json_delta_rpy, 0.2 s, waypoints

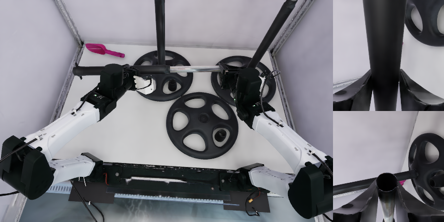R 394 -186 250, 96 4 -27, -26 -8 -96, 24. L 380 189 224, 87 -30 -39, -43 -7 -90, 37. Camera -107 9 825, 46 2 -89, 6 -100 0

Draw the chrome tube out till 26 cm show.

{"right": {"position": {"x": -3.0, "y": -14.4, "z": -6.9}, "rotation": {"roll": -1.1, "pitch": 1.0, "yaw": -2.1}, "grip": 0.00}, "left": {"position": {"x": -0.2, "y": 17.0, "z": -8.0}, "rotation": {"roll": 2.0, "pitch": 1.1, "yaw": 3.0}, "grip": 0.00}}
